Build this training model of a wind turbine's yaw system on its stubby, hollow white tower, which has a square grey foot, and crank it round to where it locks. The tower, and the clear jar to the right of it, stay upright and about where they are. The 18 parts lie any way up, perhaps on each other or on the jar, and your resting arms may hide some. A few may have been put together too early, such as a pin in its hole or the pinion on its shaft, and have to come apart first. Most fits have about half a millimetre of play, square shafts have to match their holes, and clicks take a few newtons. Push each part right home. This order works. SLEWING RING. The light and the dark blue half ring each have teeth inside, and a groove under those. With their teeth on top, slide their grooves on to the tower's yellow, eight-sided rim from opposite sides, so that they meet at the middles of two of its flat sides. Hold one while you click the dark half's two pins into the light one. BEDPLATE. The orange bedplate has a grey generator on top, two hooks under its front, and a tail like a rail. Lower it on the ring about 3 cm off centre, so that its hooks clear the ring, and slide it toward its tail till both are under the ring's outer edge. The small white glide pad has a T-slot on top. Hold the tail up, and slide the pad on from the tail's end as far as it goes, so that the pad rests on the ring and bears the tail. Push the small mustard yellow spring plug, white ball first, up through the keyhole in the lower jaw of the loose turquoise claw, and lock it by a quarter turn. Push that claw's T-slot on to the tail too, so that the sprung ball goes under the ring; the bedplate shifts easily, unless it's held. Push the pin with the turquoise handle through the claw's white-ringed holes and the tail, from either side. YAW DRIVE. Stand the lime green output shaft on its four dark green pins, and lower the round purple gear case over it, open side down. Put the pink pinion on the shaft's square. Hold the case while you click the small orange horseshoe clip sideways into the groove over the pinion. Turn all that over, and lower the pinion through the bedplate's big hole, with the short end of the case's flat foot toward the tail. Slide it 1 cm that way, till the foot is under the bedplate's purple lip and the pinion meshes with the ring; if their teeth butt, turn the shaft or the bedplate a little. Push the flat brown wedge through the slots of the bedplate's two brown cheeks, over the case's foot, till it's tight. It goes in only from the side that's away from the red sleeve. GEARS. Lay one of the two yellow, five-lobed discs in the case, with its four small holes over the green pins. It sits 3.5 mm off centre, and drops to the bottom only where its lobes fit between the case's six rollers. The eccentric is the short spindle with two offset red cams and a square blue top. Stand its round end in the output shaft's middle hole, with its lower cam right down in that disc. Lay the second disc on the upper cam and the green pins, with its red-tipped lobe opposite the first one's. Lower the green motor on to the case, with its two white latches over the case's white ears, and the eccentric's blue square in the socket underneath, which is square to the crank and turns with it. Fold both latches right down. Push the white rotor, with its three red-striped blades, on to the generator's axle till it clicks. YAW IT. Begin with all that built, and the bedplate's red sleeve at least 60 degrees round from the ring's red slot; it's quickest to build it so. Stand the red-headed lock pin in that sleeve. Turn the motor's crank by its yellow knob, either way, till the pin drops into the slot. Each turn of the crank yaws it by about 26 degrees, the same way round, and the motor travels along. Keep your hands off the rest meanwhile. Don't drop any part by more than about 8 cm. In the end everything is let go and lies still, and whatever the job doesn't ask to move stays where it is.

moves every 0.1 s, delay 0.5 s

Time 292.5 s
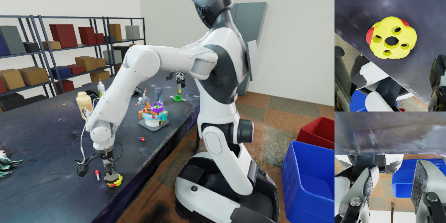C528 R529629601513598484555506583046e590530621 L432657392502600499458502591091e475531412

R519506516497511496500
R525506519496514494500
R519505515498511495500
R519504514498512496500
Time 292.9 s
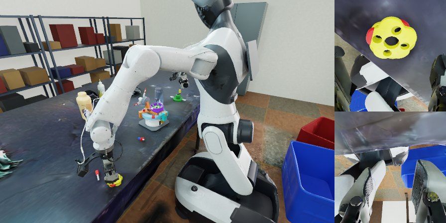C528 R537632608518596477568504573046e595533622 L432657392502600499458502591091e475531412

R524504518496515495500
R519504515497511496500
R518503514497511497500
R523503517496515496500
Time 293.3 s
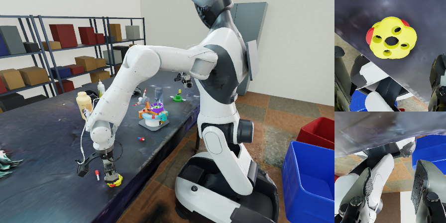C528 R545634614520593471578503562046e599535622 L432657392502600499458502591091e475531412

R519503515498512496500e505498500
R519502515498511497500e505498499
R523501520498514497500
R518501516498511498500
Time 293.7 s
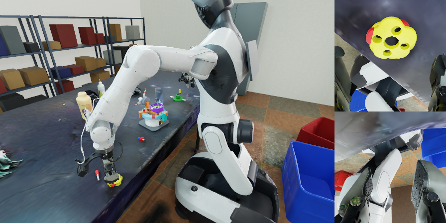C528 R552636621521591464587500549046e603537622 L432657392502600499458502591091e475531412

R518500514498512498500
R522500518497515498500
R519501515498512498500e505499499
R519500515499511498500e505498499
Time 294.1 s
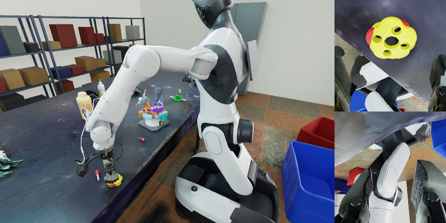C528 R561637627518588456595497532046e606538622 L432657392502600499458502591091e475531412

R523498520499514498500
R519499517499512499500
R520499516499512499500
R523497519499515500500
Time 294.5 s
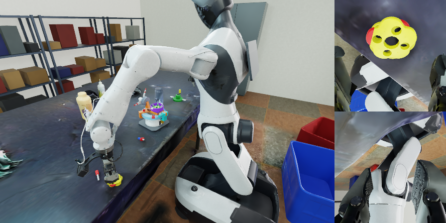C528 R569638633512586450599495515046e611539622 L432657392502600499458502591091e475531412

R522498517500513499500
R521497517500512500500e507499498
R523495520500513501500e507500498
R524496519501512499500
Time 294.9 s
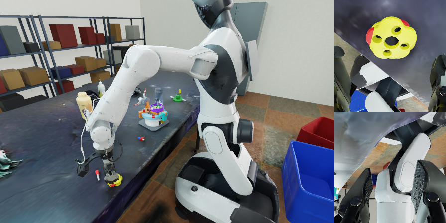C528 R576638639506585448600493501046e614540621 L432657392502600499458502591091e475531412

R523496517501512501500
R526496519502514502500
R525497518502513501500
R525503515502513501500
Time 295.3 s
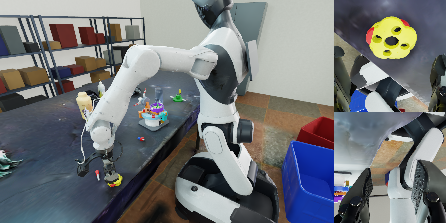C528 R585636647496585447598493482046e618541621 L432657392502600499458502591091e475531412

R527509515503514502500
R526511511503512502500
R517520504503508501500
R509529499502506501500e497507501
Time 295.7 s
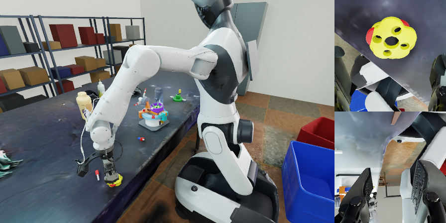C528 R595635654486585450593494465046e623543619 L432657392502600499458502591091e475531412

R510531496501505500500
R510520497501503498500
R505516496
R500517497
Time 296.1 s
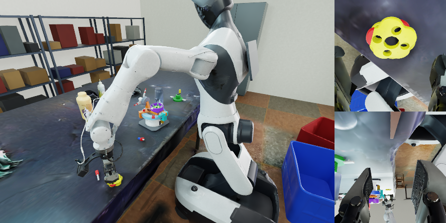C528 R604638659477587455587497451046e627546618 L432657392502600499458502591091e475531412

R501517496500501500500
R503515497
R502511497
R501509499
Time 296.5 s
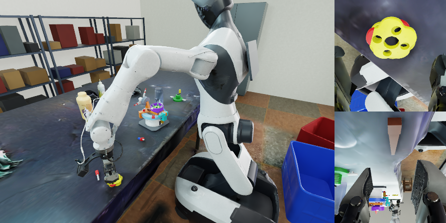C528 R607648659473588460583501445046e626550618 L432657392502600499458502591091e475531412

R500508499
R501508499
R501507499500501500500
R500507499
